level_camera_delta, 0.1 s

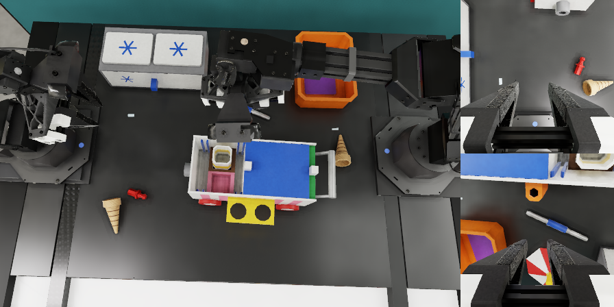R 46 616 266, 22 98 0, -97 22 6, 24. L -246 559 225, 50 86 -2, -4 0 -100, 33. Camera 791, 1 97 26, 100 -1 0

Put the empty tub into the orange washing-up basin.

R473500468499500509501 L500500500500500500501
